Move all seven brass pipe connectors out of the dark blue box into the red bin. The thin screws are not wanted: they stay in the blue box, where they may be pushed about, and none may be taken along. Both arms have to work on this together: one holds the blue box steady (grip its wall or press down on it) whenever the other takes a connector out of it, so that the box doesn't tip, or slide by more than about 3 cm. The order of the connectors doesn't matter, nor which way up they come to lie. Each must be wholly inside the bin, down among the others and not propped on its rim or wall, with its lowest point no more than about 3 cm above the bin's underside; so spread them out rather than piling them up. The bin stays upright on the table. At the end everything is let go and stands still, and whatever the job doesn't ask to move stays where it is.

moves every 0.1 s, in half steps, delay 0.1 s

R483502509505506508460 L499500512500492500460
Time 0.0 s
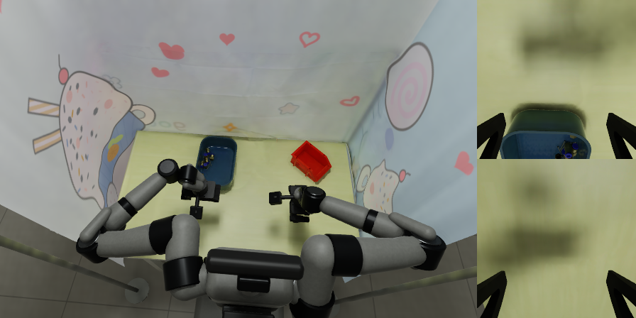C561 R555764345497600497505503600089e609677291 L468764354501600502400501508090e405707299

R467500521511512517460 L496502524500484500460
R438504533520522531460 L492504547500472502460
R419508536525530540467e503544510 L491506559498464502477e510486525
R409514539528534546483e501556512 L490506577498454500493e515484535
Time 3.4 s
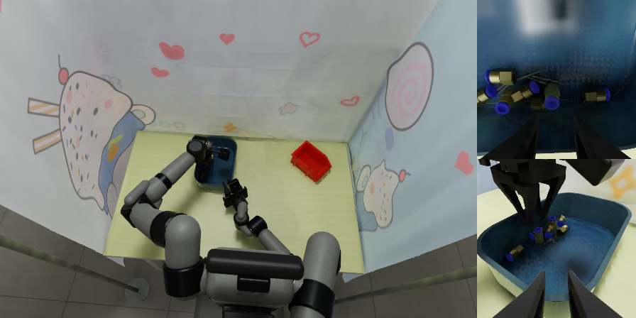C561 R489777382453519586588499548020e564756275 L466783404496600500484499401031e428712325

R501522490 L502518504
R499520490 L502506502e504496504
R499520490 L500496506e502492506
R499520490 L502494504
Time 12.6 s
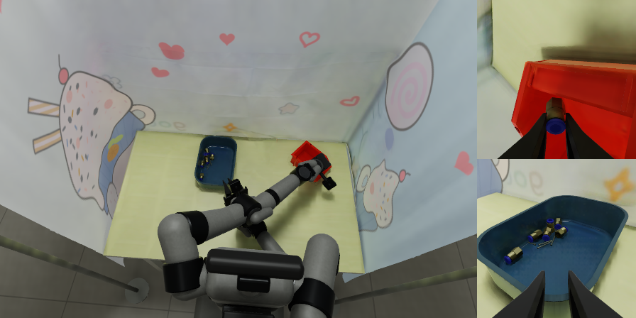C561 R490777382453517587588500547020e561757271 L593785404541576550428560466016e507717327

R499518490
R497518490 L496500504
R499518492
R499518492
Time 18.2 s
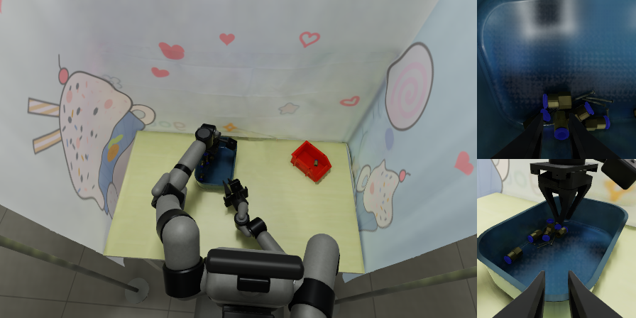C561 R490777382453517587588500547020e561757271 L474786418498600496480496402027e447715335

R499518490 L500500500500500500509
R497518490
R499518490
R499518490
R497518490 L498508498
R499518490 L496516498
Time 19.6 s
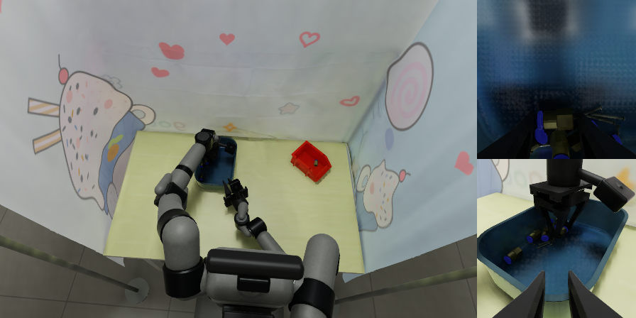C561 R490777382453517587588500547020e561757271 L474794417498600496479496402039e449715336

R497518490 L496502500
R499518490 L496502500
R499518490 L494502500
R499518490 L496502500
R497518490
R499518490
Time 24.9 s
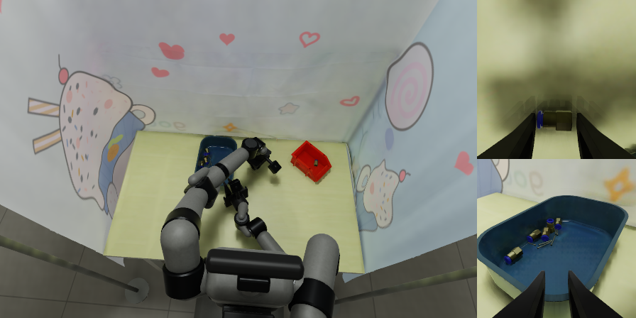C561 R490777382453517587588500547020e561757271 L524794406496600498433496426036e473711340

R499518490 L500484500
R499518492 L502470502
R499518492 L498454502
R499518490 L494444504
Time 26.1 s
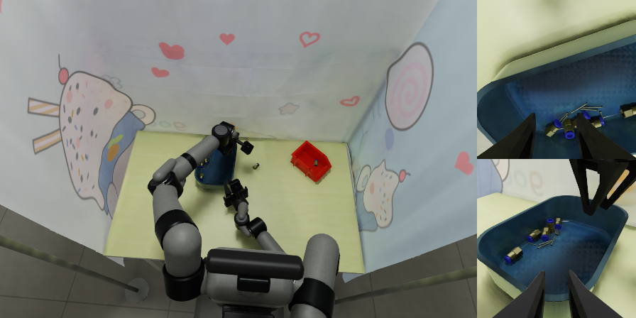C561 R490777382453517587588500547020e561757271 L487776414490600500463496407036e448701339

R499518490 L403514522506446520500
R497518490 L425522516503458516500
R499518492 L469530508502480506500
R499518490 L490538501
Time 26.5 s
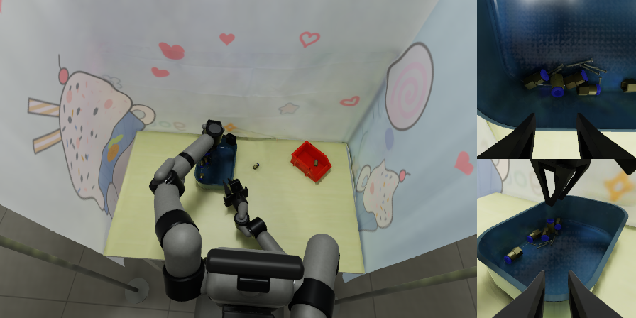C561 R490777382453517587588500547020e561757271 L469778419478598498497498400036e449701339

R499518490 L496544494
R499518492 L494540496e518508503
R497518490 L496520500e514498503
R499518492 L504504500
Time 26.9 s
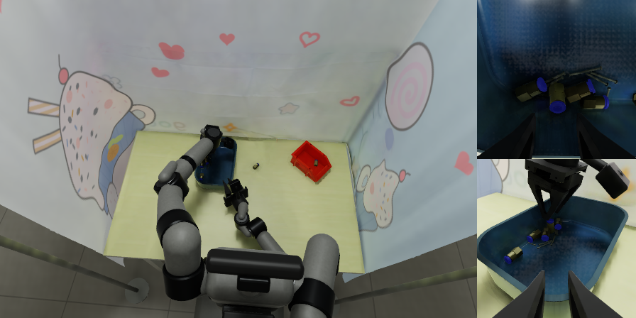C561 R490777382453517587588500547020e561757271 L466786418478598498499497400036e452703339

R499518490 L508494503
R497518490 L506496504
R497518490
R499518492
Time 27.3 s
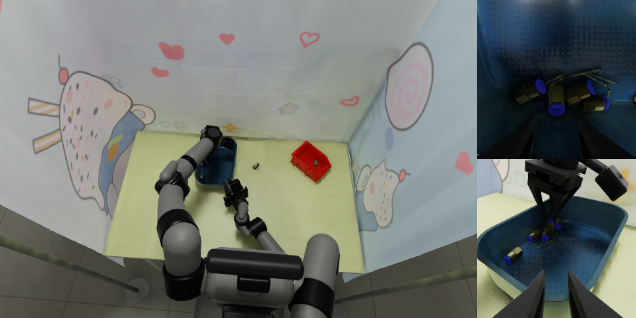C561 R490777382453517587588500547020e561757271 L467786418478598498498497400036e452703340

R499518492
R499518490
R497518490
R497518490
R499520490
R499518490
R497518492
R499518492 L500500500500500500488
R499518490 L500500500500500500488
R499518490 L500500500500500500495
R497518490
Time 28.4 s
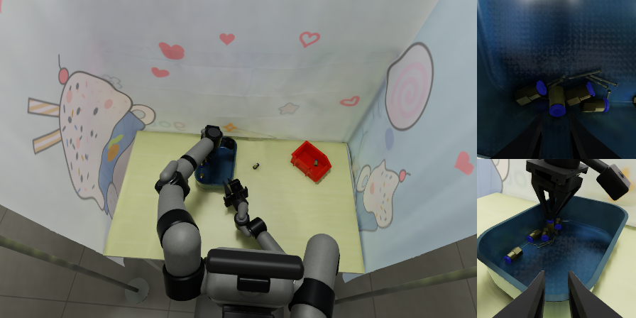C561 R490777382453517587588500547020e561757271 L467786419479598498498497400023e453703340

R499518492
R499518492
R497518490 L500506498
R499518490 L500512498
R499518490 L498518496
R499518490 L498518498
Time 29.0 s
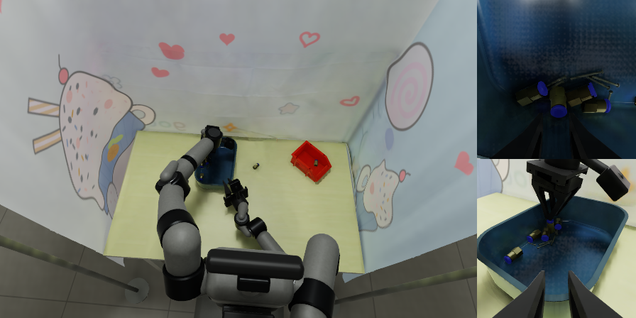C561 R490777382453517587588500547020e561757271 L467787419479598498498498400023e453703340

R497518492 L496520496
R497518490 L494518498
R499518490 L496510500
R499518492 L498506500
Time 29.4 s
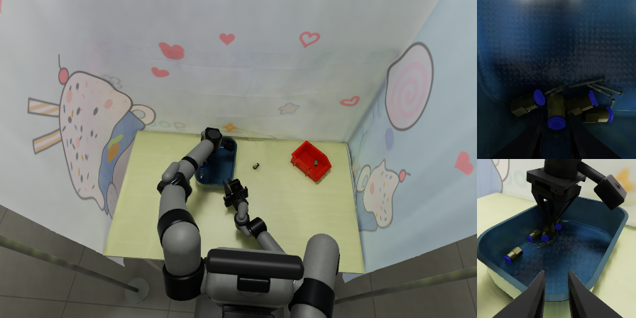C561 R490777382453517587588500547020e561757271 L467790418479598498498497400023e454704340

R497518490
R499518490
R499518492 L494502500
R499518490 L494502500
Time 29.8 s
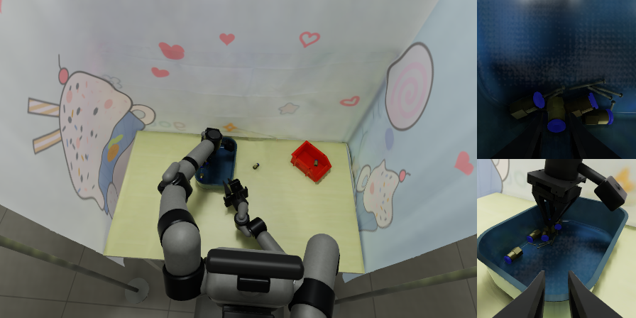C561 R490777382453517587588500547020e561757271 L467790418479598498498497400023e454704340

R499518490
R499518492
R497518490
R499518490
R499518492
R497518492
R499518490
R497518490 L500500500500500500478
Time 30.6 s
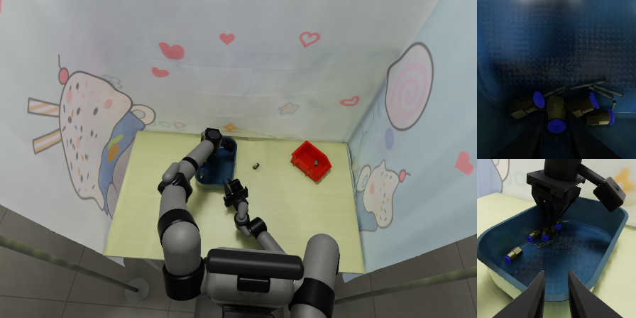C561 R490777382453517587588500547020e561757271 L467790418479598498498497400023e454705340

R499518492 L500500500500500500478
R499518492 L500500500498500500486
R499518490 L500500500498500500486
R497518490 L500500500500500500486
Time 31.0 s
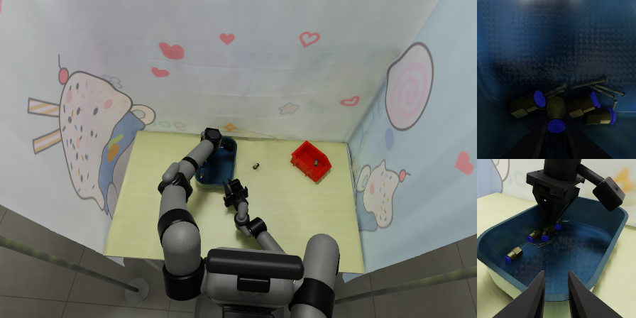C561 R490777382453517587588500547020e561757271 L467790419479598498498498400015e454705340

R497518490 L504486500
R499520490 L508472499
R499518492 L508460499
R497518490 L506446504500498498490
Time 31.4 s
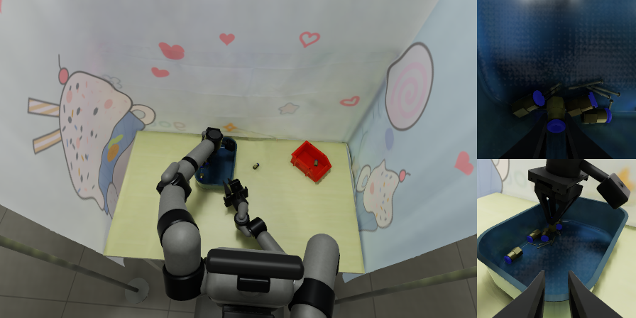C561 R490777382453517587588500547020e561757271 L468788418479598498497498400015e453704339

R497518490 L526430502501500492490
R497518490 L540420497501502490490
R499518492 L577440490505516490490
R499518490 L605464484507528489490
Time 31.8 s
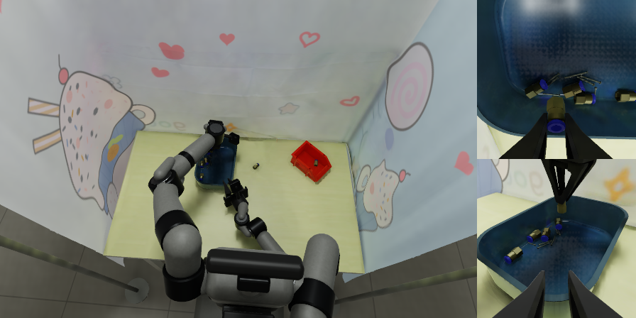C561 R490777382453517587588500547020e561757271 L475775418484599501494500400015e449699339

R499518490 L626486474505532490490
R499518492 L630494472505532490490
R499518492 L635494476511532489490
R499518490 L634496474513534489490
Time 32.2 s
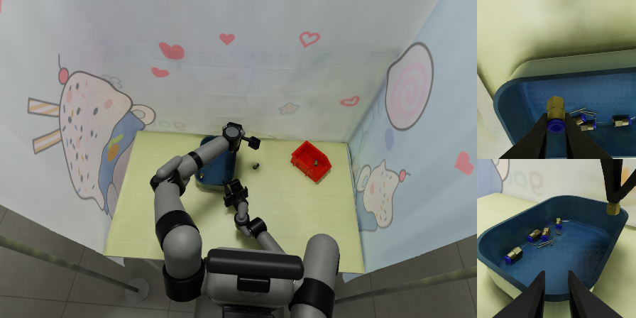C561 R490777382453517587588500547020e561757271 L499770414492599509473506404015e451698340

R499518490 L630498474517534491490
R497518492 L631496476519534490490
R497518490 L632494474519534490490
R497518490 L634492472521532490490
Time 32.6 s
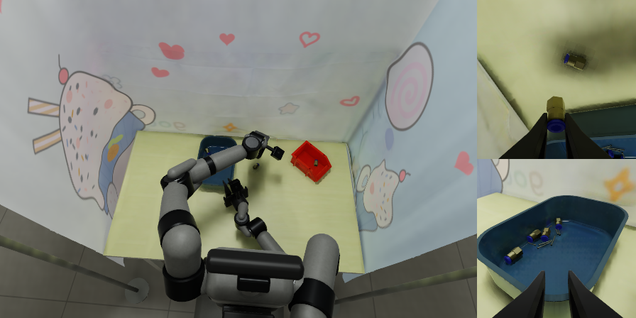C561 R490777382453517587588500547020e561757271 L525770409502598522453520414015e458701340

R499518492 L636494471521532490490
R499518492 L638494471519534490490
R499518490 L634494474519534490490
R499518490 L632494474521532490490
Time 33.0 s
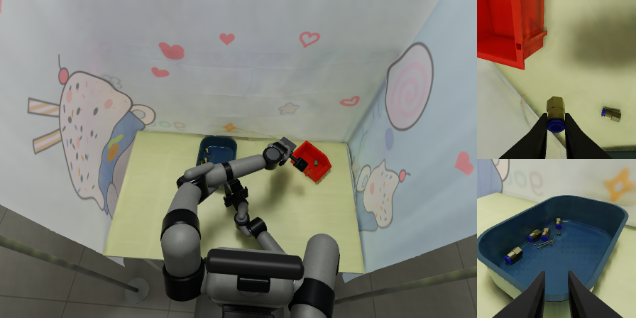C561 R490777382453517587588500547020e561757271 L552768404516593535437536432015e469704340

R499518492 L632496472521532490490
R497518490 L636494467519534490490
R499518492 L618506475519530490490e575518480
R499518490 L601518482517524493490e572520476
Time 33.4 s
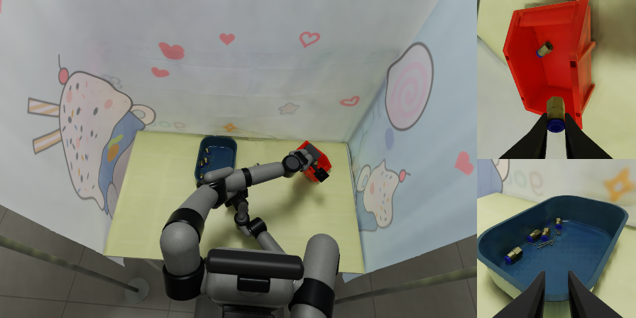C561 R490777382453517587588500547020e561757271 L578767400530585544426550454015e483707338

R499518490 L564550491510512493490
R499518492 L535564505507504491490
R499518492 L517560509504500494490
R499518492 L515546509
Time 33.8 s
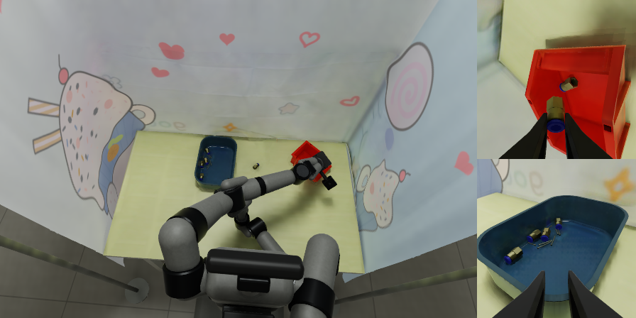C561 R490777382453517587588500547020e561757271 L589777400538579548425557465015e496710334

R497518490 L523524508
R499518492 L530512502
R499518492 L532510496e519542483
R499518492 L521522492e510560477
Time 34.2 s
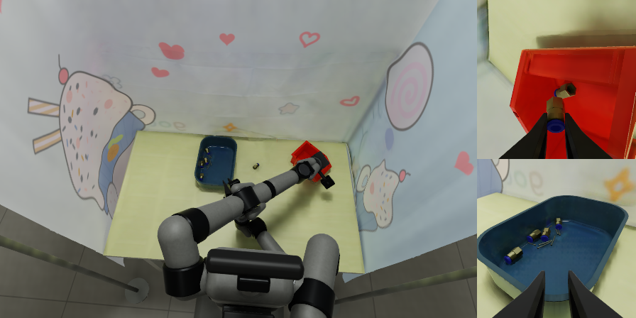C561 R490777382453517587588500547020e561757271 L591782404538578550426558466015e506709331

R497518490 L507524491
R499518490 L505516486
R497518490 L505502492
R497518492 L504496498
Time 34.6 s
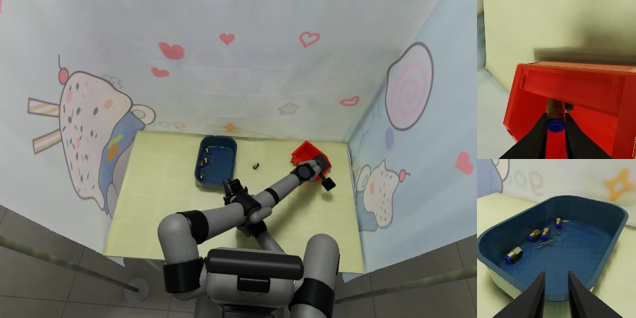C561 R490777382453517587588500547020e561757271 L592786403539579548427558465015e507716328

R497518490
R499518490
R499518492
R499518490 L502496500
R499518490
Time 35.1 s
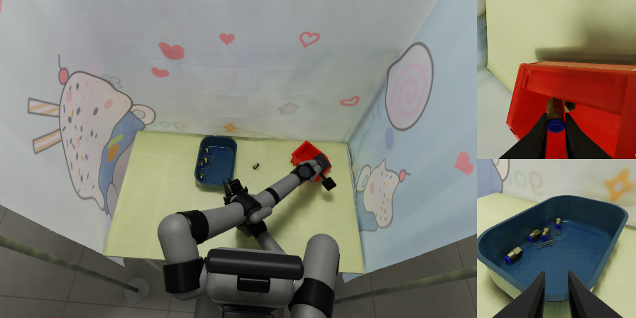C561 R490777382453517587588500547020e561757271 L592786403539579548426558465015e507716328

R499518492
R497518492
R497518490
R499518490
R499518492 L500500500500500500514
R497518490 L500500500500500500507
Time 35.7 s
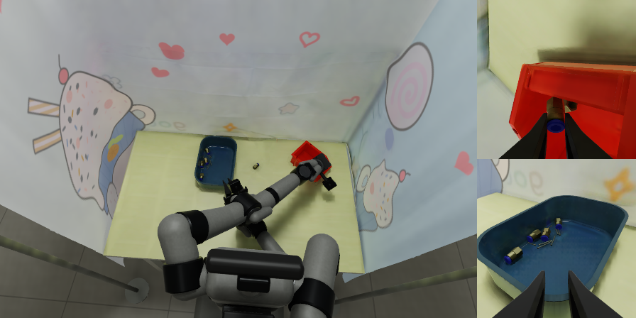C561 R490777382453517587588500547020e561757271 L593785403539579548426558465016e507716328

R499518490 L500502500500500500505
R499518490
R499518492
R499518492
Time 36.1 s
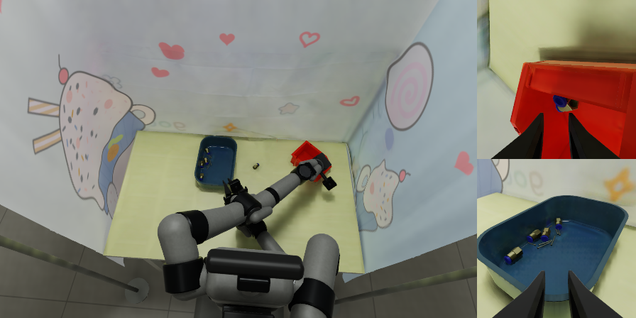C561 R490777382453517587588500547020e561757271 L593785404539578548426558465022e507715328

R499518492
R499518490 L496494494
R499518492 L493488490
R499518492 L480482502
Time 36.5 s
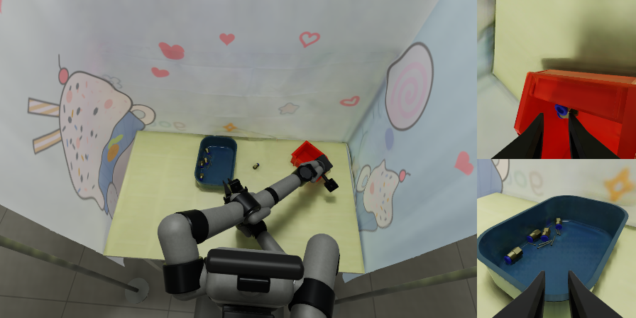C561 R490777382453517587588500547020e561757271 L594784401541579547427558465022e505716328

R499518492 L474482506e454544500
R497518490 L477476494e452548496
R497518490 L477470486498498504500
R499518492 L457458485490492507500
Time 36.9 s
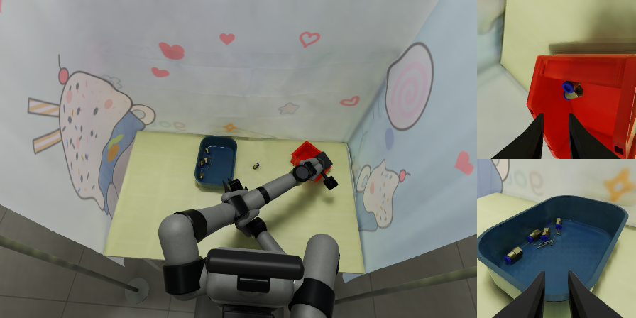C561 R490777382453517587588500547020e561757271 L591777400539578548426558466022e497721329

R499518492 L439442493487486509500
R499518492 L404464509483472509500
R499518492 L377496516479462510500
R499518492 L361520517477456510500
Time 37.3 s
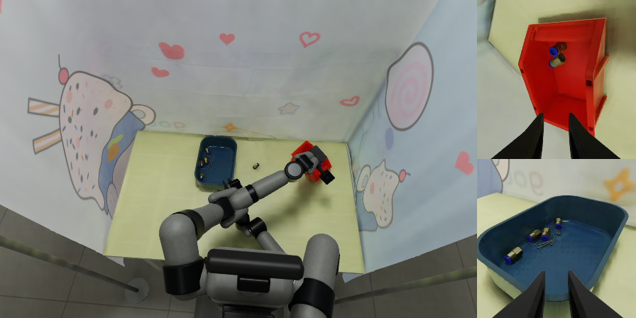C561 R490777382453517587588500547020e561757271 L578767400529585545429550450022e485726330

R499518490 L357526519475454510500
R497518490 L365520516475456508500
R497518490 L369512516477456508500
R499518492 L369512514479458508500
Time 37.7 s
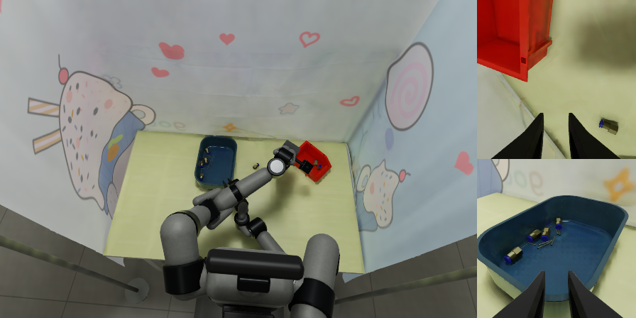C561 R490777382453517587588500547020e561757271 L550770404510593535447535423022e474730330

R499518492 L367514514479458508500
R499518490 L367512516477456508500e447474516
R499518492 L369510516477456508500e450462522
R499518490 L365500524483456511500
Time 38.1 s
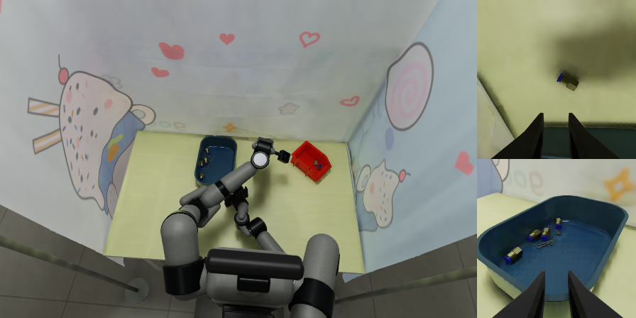C561 R490777382453517587588500547020e561757271 L524774406496598519473518405022e464728331

R499518490 L365502520483456513500
R499518492 L365506516485456517500e460422531
R497518492 L361500523492456523500
R497518490 L367500524494458525500
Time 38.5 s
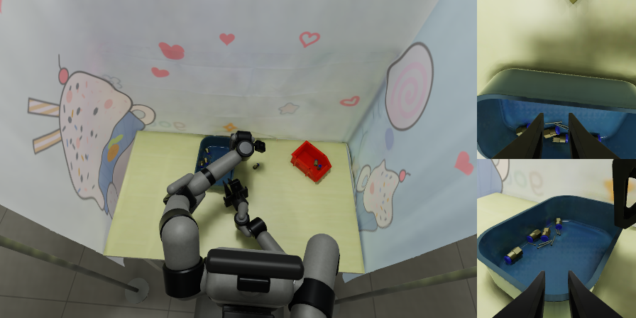C561 R490777382453517587588500547020e561757271 L496776410482598504503505400022e456717336

R497518490 L375506518494458523500
R499518490 L406526507495470514500
R499520490 L436544503497482508500
R499518492 L472546498498494502500e514494505
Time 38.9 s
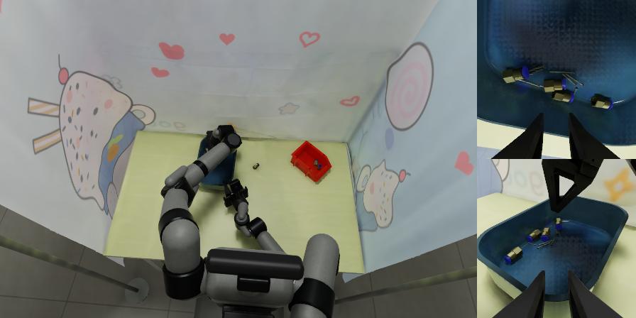C561 R490777382453517587588500547020e561757271 L473779413469595494528503404022e456710339

R499518492 L485546493e510492503
R497518490 L490530499
R497518490 L492520505
R499518492 L500514500
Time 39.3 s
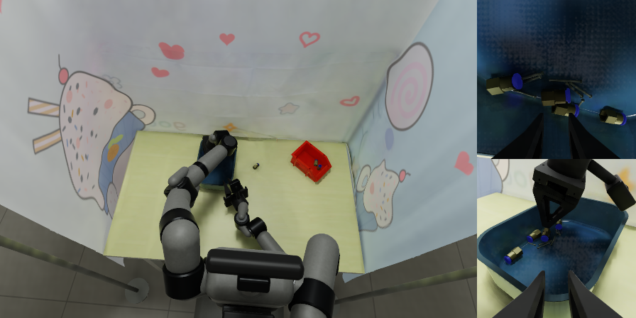C561 R490777382453517587588500547020e561757271 L469787413468594493529503404022e458710339

R499518492 L500512496e504496502
R497518490 L502504500
R497518490
R499518492 L504494504
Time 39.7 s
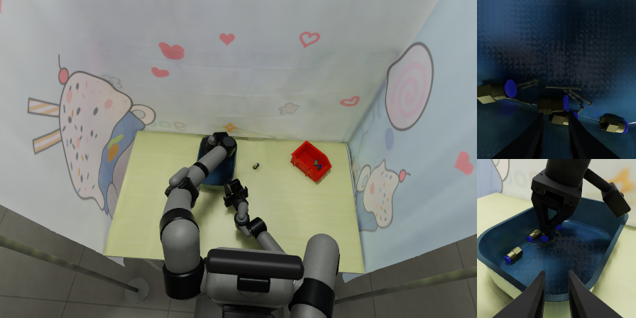C561 R490777382453517587588500547020e561757271 L468790412469595492530502405022e459710339

R499518492 L502496502
R499518492
R497518490
R497518492
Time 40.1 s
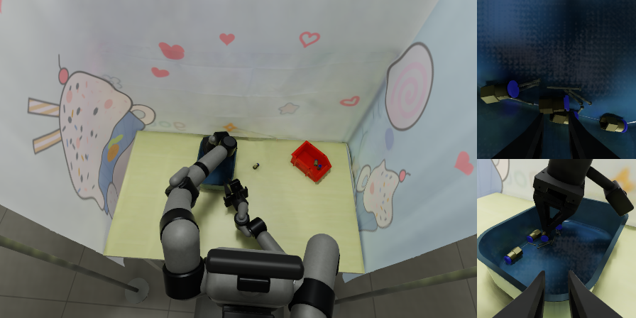C561 R490777382453517587588500547020e561757271 L469789412469595493529502404022e459710339

R499518490
R499518490
R499518492
R499518492
R499518490 L500500500500500500524
R499518492 L498500500500500500524
R497518492 L500500500500500500513
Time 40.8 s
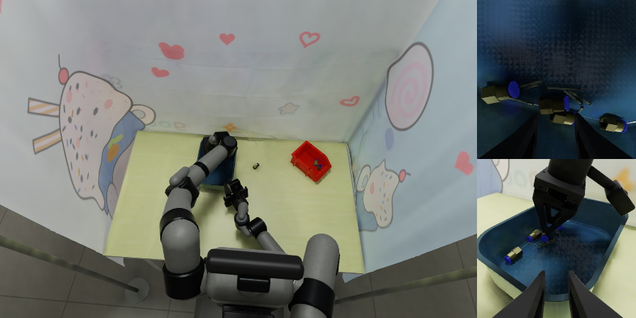C561 R490777382453517587588500547020e561757271 L469789412469595493529502404038e459710339

R499518492
R499518490
R499518492
R499518490 L496508500500496500500
R499518490 L492514503500492500500
R499518492 L492518501500492500500
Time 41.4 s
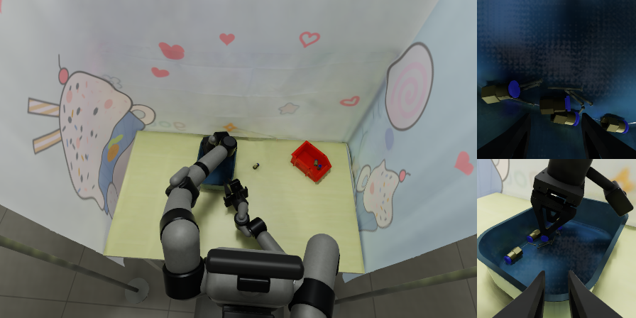C561 R490777382453517587588500547020e561757271 L468789412469595492530502405045e459710339

R499518492 L496518500
R499518492 L498524496e512498503
R499518490 L494524494e512496503
R499518492 L496514494
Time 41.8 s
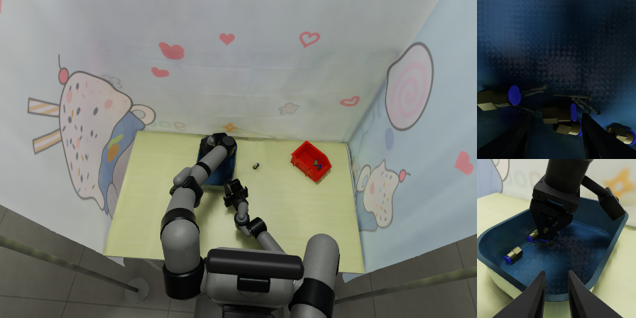C561 R490777382453517587588500547020e561757271 L467793412469595492533503406045e462710340

R499518492
R497518490
R499518492
R499518492
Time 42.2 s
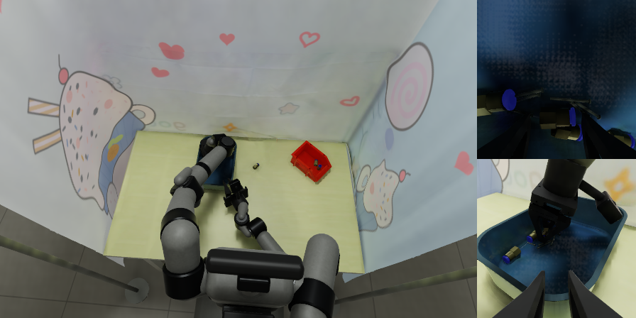C561 R490777382453517587588500547020e561757271 L467794412469595492533503406045e462710340

R499518492
R499518492
R499518492
R499518492
R499518492
R499518492
R499518492
R499518492
R499518492 L502500500500500500460
R499518492 L500500500500500500460
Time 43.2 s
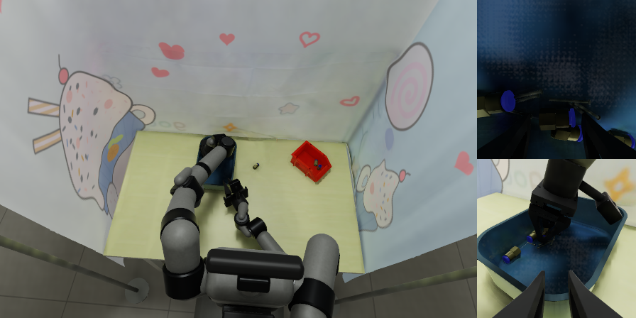C561 R490777382453517587588500547020e561757271 L467794412469595492533503406037e462710340

R499518492 L500500500500500500472
R499518492 L500500500500500500473
R499518492 L500500500500500500473
R499518492 L500500500500500500473
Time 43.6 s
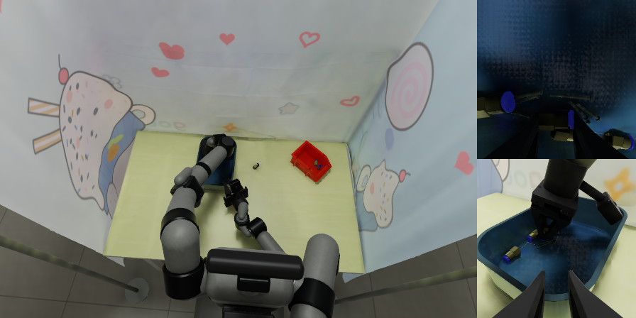C561 R490777382453517587588500547020e561757271 L467794412469595492533503406028e463710340

R499518492 L502492502
R499518492 L504482502
R499518492 L508474503
R499518492 L508470503
R499518492 L508458503500498498490
R499518492 L514448503502498494490
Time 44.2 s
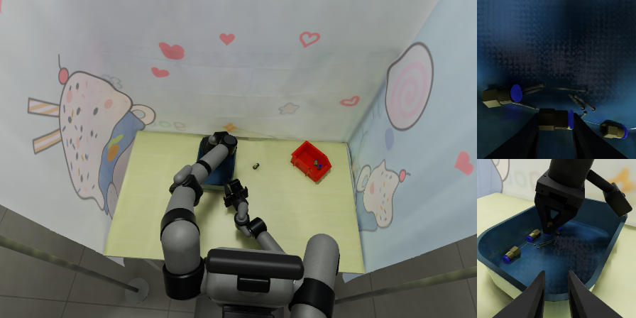C561 R490777382453517587588500547020e561757271 L469790413469595492532503405028e461708340

R499518492 L539432505503508488490
R499518492 L558424504505516484490e468448502
R499518492 L592446495503534484490e482458503
R499518492 L614464497505552488490
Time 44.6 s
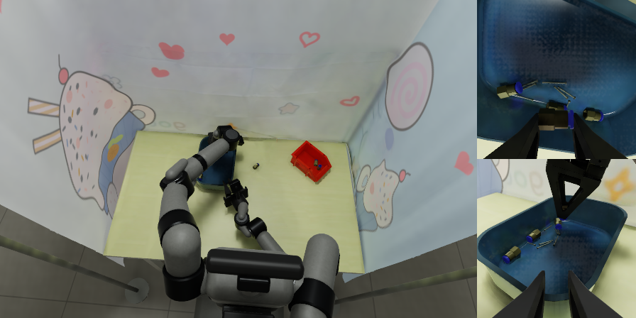C561 R490777382453517587588500547020e561757271 L480778412478597495523500403028e456702340

R499518492 L631486488504562496490
R499518492 L631502480502562504490
R499518492 L635502484505562510490
R499518492 L639498487509562511490
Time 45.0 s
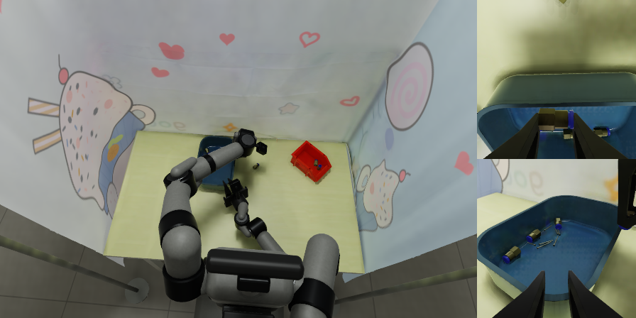C561 R490777382453517587588500547020e561757271 L504776409480598505481501402028e461700341

R499518492 L638498489509562511490
R499518492 L633502488509562513490e586490497
R499518492 L598530492507544510490e580504492
R499518492 L568552499504528506490
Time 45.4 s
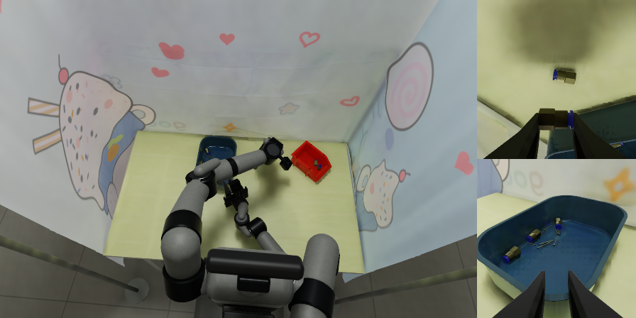C561 R490777382453517587588500547020e561757271 L530777406477595520441502419028e476700341

R499518492 L526570502502512502490
R499518492 L504580498
R499518492 L498560500
R499518492 L500538500
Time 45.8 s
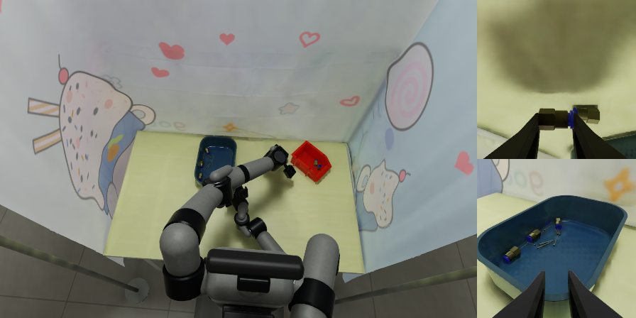C561 R490777382453517587588500547020e561757271 L534791407476594523435502424028e486704338

R499518492 L508514501
R499518492 L508500501
R499518492
R499518492
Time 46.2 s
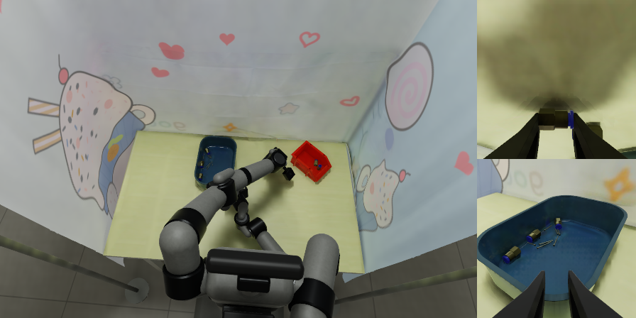C561 R490777382453517587588500547020e561757271 L535794407477595523434502425028e489706337

R499518492
R499518492
R499518492
R499518492
R499518492
